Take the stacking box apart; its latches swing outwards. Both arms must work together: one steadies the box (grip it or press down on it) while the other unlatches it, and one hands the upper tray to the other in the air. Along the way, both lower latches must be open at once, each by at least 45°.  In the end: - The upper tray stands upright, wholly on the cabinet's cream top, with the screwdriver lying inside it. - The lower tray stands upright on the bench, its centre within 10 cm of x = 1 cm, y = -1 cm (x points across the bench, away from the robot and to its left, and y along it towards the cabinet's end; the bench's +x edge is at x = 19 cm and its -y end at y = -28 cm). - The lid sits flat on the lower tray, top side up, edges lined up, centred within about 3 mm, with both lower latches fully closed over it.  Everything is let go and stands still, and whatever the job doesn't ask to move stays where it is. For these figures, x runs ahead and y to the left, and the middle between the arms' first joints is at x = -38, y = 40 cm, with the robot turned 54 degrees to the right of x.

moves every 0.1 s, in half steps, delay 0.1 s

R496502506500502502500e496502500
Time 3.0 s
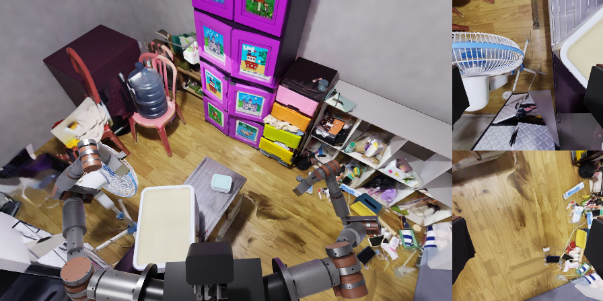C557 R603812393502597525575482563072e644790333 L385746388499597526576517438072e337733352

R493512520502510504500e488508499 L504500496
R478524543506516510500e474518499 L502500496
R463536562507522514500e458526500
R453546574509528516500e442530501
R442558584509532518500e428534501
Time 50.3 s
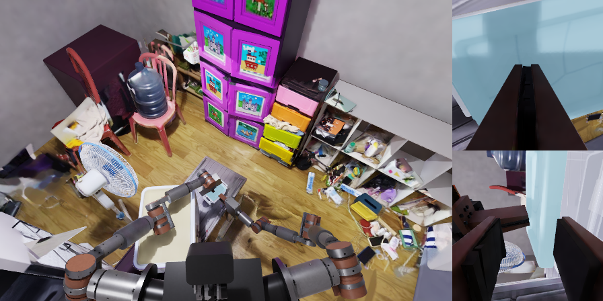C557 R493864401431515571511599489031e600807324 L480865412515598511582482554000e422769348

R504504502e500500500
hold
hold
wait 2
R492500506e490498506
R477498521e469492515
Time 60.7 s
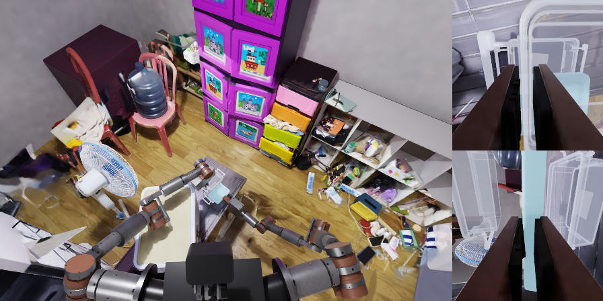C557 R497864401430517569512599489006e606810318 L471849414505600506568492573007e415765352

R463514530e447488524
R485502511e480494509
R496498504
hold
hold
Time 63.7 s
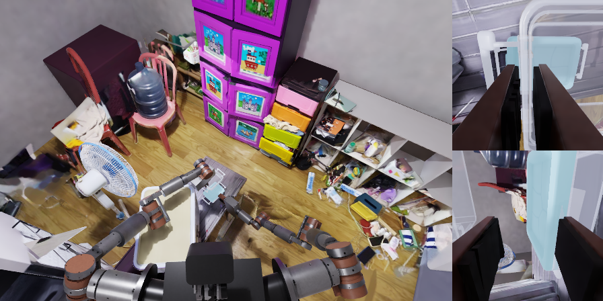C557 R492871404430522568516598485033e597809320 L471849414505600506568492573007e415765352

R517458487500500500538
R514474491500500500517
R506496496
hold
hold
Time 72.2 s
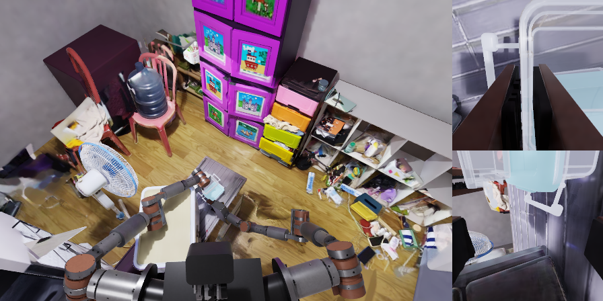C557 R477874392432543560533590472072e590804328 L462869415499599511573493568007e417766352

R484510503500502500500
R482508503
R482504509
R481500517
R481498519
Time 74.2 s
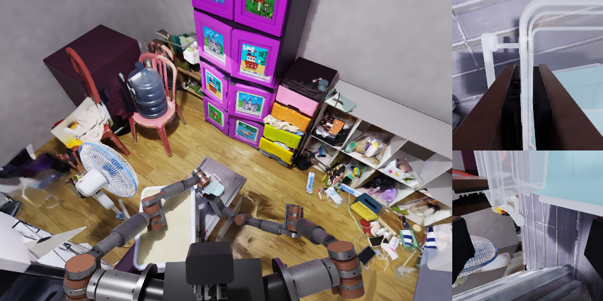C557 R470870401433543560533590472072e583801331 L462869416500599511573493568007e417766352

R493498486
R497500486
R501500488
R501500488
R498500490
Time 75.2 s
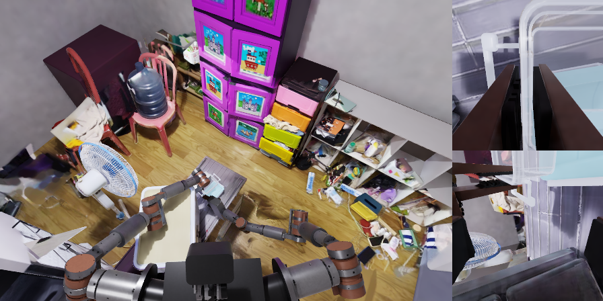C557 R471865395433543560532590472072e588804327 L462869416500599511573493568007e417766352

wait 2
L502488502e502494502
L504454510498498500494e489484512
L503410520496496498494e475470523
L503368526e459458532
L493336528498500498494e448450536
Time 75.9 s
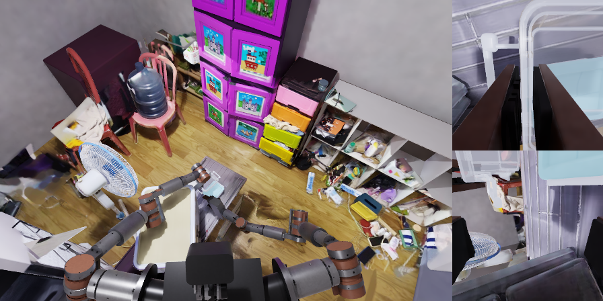C557 R471865395433543560532590471072e588804327 L462856417499600508572495569007e413762355

L483320525e444444534
L475320519504500498494e445444530
L470338509506502500494e447450524
L468370507506502502494e459458516
L478424503e478476509
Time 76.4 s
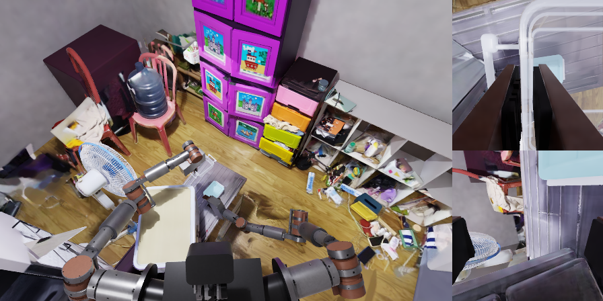C557 R471865395433543560532590471072e588804327 L456812421499600509572494569007e400750362

L492470504e490492504
L500494500
hold
hold
hold
R514480497506494506488
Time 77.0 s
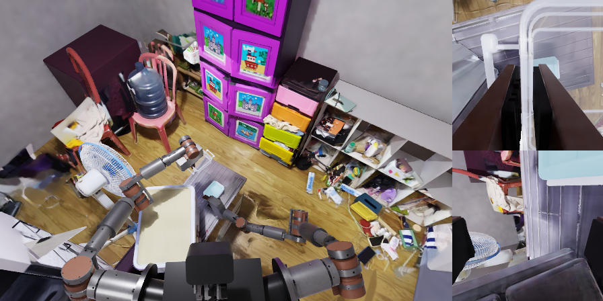C557 R471865395433543560532590471072e590804328 L455805421499599511573493568007e398746363

R528460493513486515488
R536462500515490517481
R538466508515498517484
R552460504517500517480
R568456497517498519484
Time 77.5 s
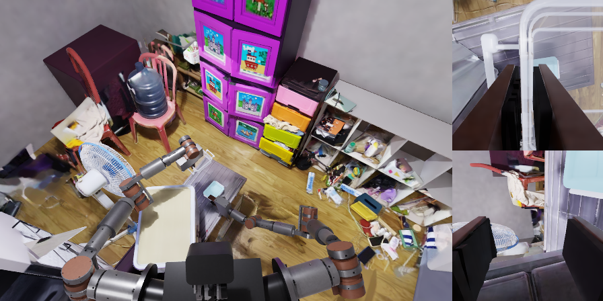C557 R479855395424526560519597483037e601803331 L455805421499599511573493568007e398746363

R544478498510498510500
R510498500
hold
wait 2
R496492502502498498500e502498502
R484468503508490494500e505488516
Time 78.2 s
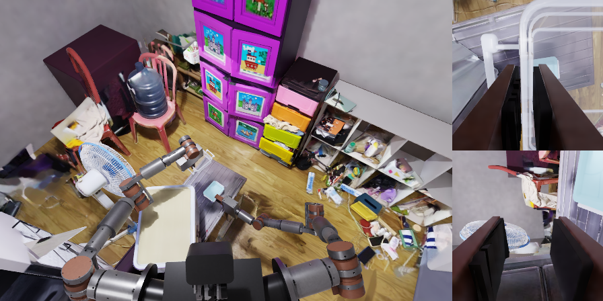C557 R487851394422517561514598490027e609799336 L455805421499599511573493568007e398746363

R468438507519480489500e509474532
R460410510529472483500e510460546
R459392512539468478500e515448557
R465378514547466472500e517436563
R475370517553468468500e521426565
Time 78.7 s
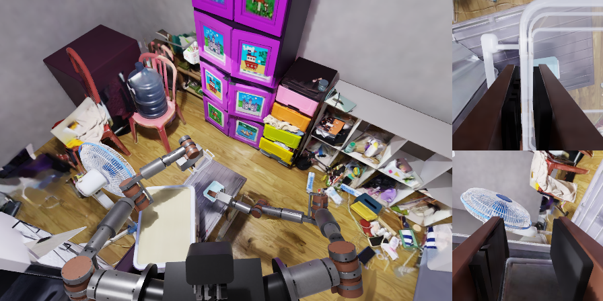C557 R476827395411518542531592525027e612788347 L455805421499599511573493568007e398746363

R489366524562472465500e523418563
R505368528566476461500e525414557
R520364541570482461500e528406555
R528366543568488463500e526410543
R536372548564496467500e524416535
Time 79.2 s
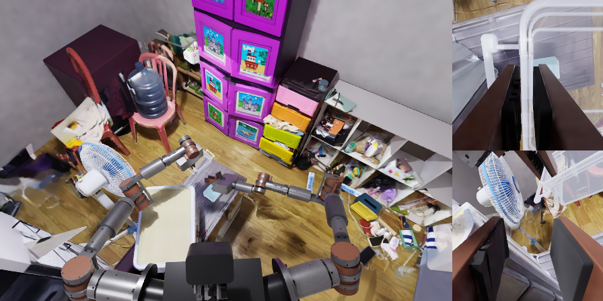C557 R478794402412529538547543577027e619767361 L455805421499599511573493568007e398746363

R538380546557502473500e523426525
R538394540549504476500e519438519
R531418529537504484500e516454511
R517452517520502491500e510474506
R506480506508500496500e504490502
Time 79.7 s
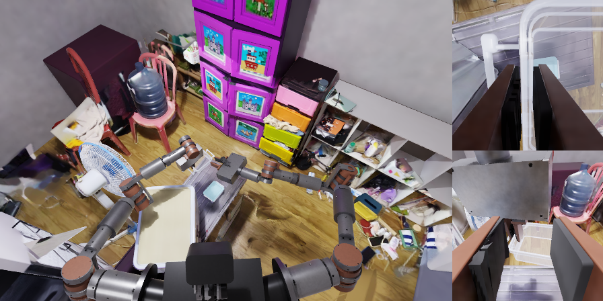C557 R486772410418528551553502585027e623753366 L455805421499599511573493568007e398746363

R502496502
hold
hold
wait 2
L499478468498486498494
L499456436494472498494
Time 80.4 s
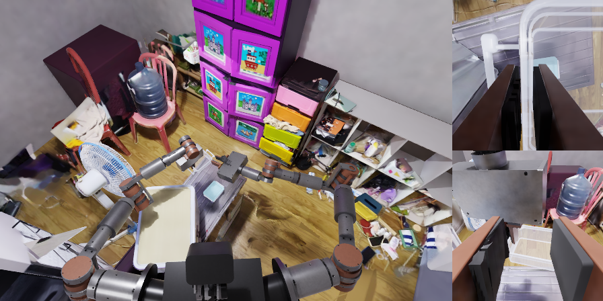C557 R487770411419527552554500584027e624752366 L454804419499599510571494570007e398747363

L505452432492476498494
L509454436494478500494e516528491
L525456443496484500494e533528487
L541460444498492498494
L544460450
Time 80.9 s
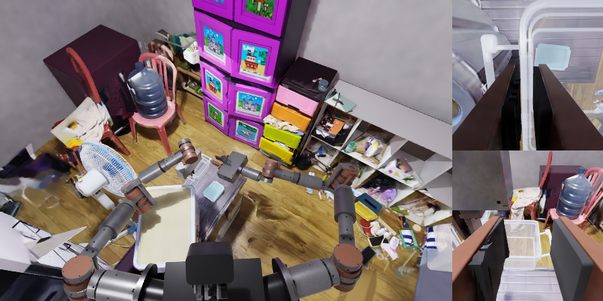C557 R487770411419527552554500584027e624752366 L458791401498600504554498584007e401750362

L548462456
L552462456
L552460454
L529476473
L508494494
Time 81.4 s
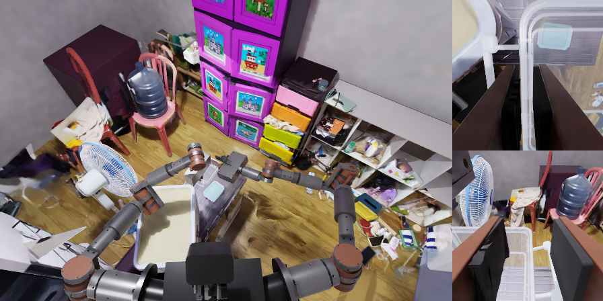C557 R487770411419527552554500584027e623752366 L470782390499600504554497584007e409748361

hold
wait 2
R494514506502502502500e492516498
R481544515504504506500e478542493
R479552515502504506500e476544491
R490530504e488522495
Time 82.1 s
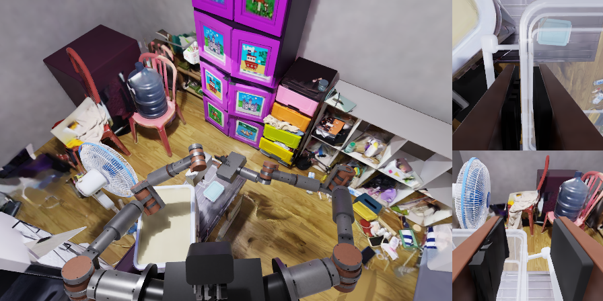C557 R485775414419524554555499583027e622756365 L471782390499600504555497584007e410747360

R496508498
hold
hold
hold
R500500500500500500472
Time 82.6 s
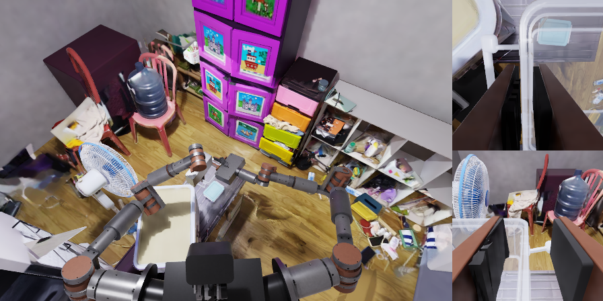C557 R484777414419524554556500583027e620758365 L471782389499600504555497584007e410747360

R500500500500500500472
R500500500502498500492
R500500500500500500493
R500500500500500500493
R500500500500500500493
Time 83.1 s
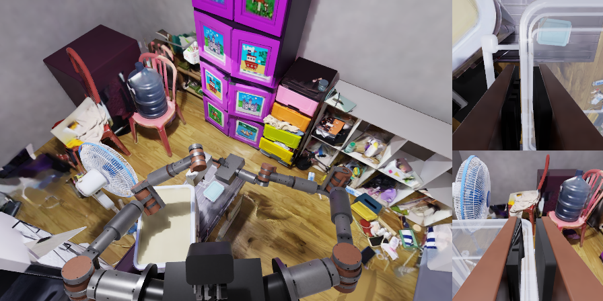C557 R484777413419523554555500583007e620758365 L471782390499600504554497584007e410747360

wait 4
L500500500500500500514
L500500500500500500510
L500498500500498500510
L500496500500496500505
L500484500
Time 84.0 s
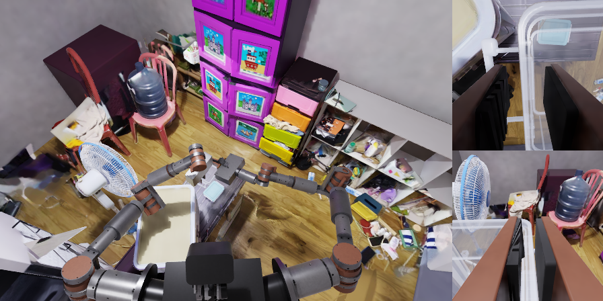C557 R484777413419523554555500583007e620758365 L471781390499600504556497583021e411747360

L500472498
L502448498500498498540
L502430498500498498540
L502456500500496500528
L502490500500496500509e496484504
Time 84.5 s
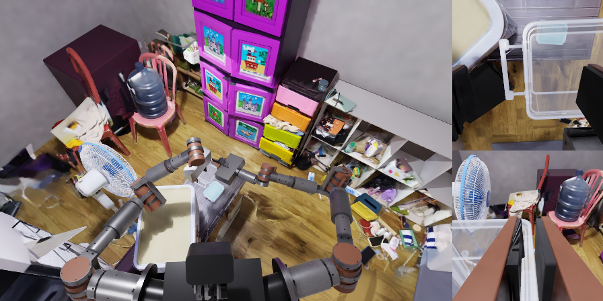C557 R484777413419523554555500583007e620758365 L470769390499600505555496583069e412740361

Le492494504
hold
hold
hold
L486498509e486500503
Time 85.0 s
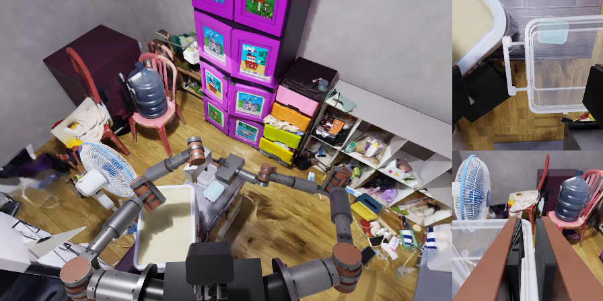C557 R484777413419523554555500583007e620758365 L470770389498600503556498583071e410738362

L444490536502498496500e447500512
L391478565506498492500e401500520
L346464581510496490500e365496518
L318454580512496491500e345490509
L309448568516496493500e342484497
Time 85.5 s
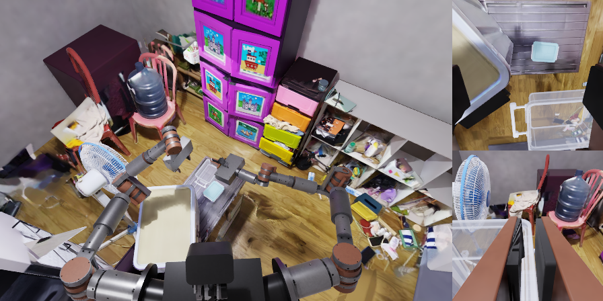C557 R484777413419523554555500583007e620758365 L440763405505599510555489583071e387737364

L322446548518496497500e356482486
L355452530514496499500e387482481
L409470516508496498500e431488485
L464488506e472496493
L494498502
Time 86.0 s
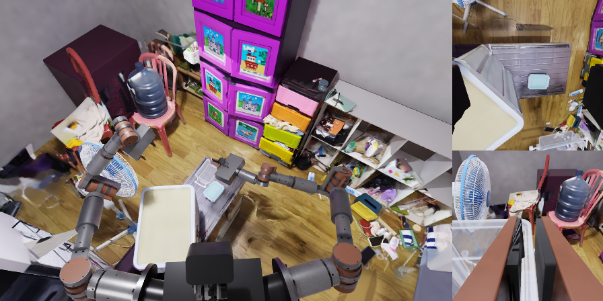C557 R484777413419523554555500583007e620758365 L408753412506598520553479582071e360734362

hold
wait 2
R488502491e490498504
R457506468496498498493e464496510
R419510434490494496493e427490517
R390508405488494495493e397484519
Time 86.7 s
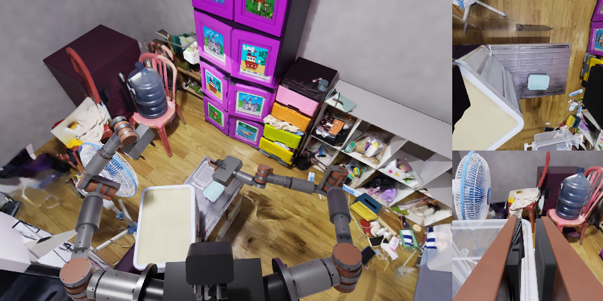C557 R478779410419526553555501583007e614757366 L408753413506598520553479582071e360734362

R373500378492494496493e369474516
R368490360496494496493e352462507
R375480350502496496493e342452495
R389470347506498500493e345448481
R407464350510498504493e355446468
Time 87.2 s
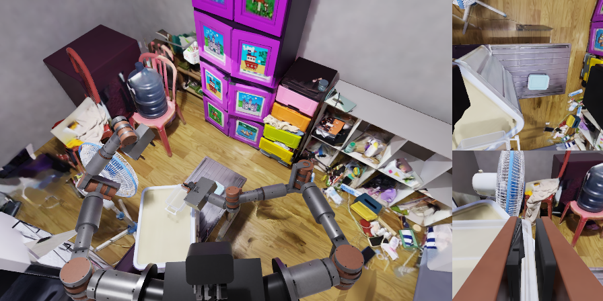C557 R447778376420532550554503584007e579749367 L408753413506598520553479582071e360734362

R426460363512498507493e372448460
R445460381512498509493e396454457
R464468410510498510493e425464465
R480482447506496506493e459478478
R491494478e484492491
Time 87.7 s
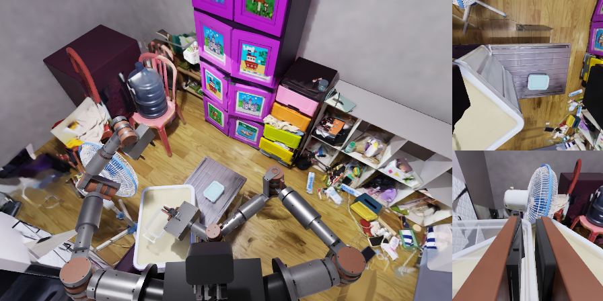C557 R432769345417522551552500585007e551738358 L408753413506598520553479582071e360734362

R498498496
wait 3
R500512500
R500524500
R500528500
R500526500e508550496
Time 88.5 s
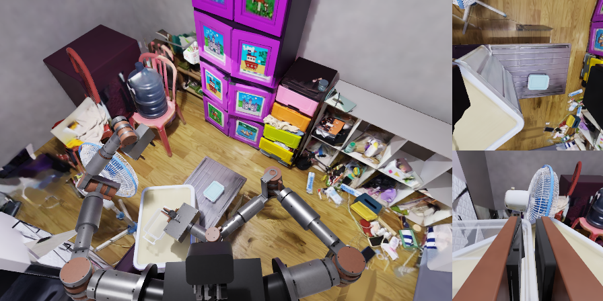C557 R432773346417521552553499585007e550740357 L408753413506598520553479582071e360734362

R500528500e512558495
R502530500
R502528500
R500528500
R500528500e510548490
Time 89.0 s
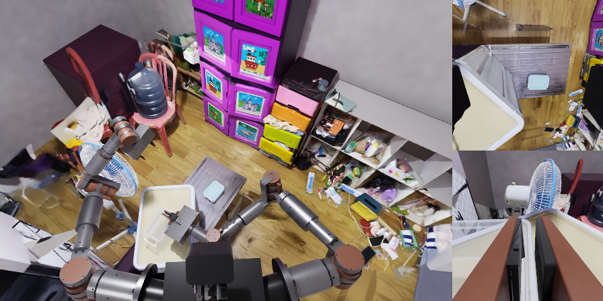C557 R432779345417521552553499585007e551749356 L408753413506598520553479582071e360734362

R500528500e513554489
R502532500
R502528498
R500522498
R500518500e511538488
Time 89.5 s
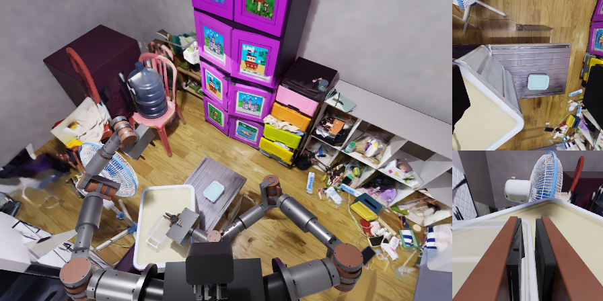C557 R432786345417521552553499585007e553758354 L408753413506598520553479582071e360734362

R500510500498500500514e513540489
R502508502498502500509
R500502500500502500510
R500500498500500500506
R500490500e508514498
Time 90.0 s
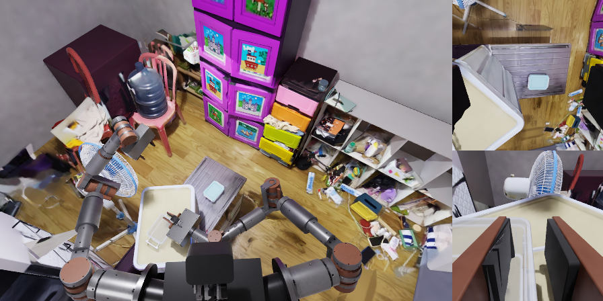C557 R432788345417521552553500585021e555762353 L408753413506598520553479582071e360734362

R500480502e508514498
R519450489498500500515
R535422478500500500515
R519450487
R504486498
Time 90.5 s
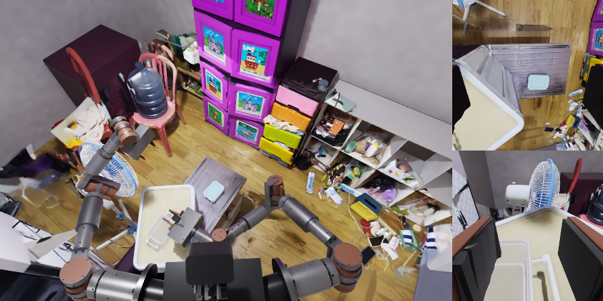C557 R435775342417520552553500585038e556760354 L408753413506598520553479582071e360734362

hold
hold
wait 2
R512506509498502498500e512506505
R544522536492506492500e545520516
R587540566485510485500e587536526
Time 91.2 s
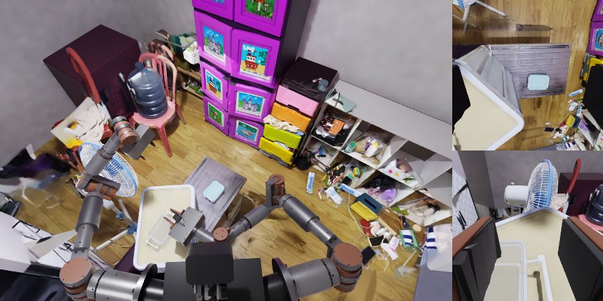C557 R438777344418523552554500584038e560761355 L408753413506598520553479582071e360734362

R624552586481512481500e625546530
R646554585483510479500e643546522
R657550575485510479500e652540511
R644538556489508483500e636530500
R616526539493504488500e610520493
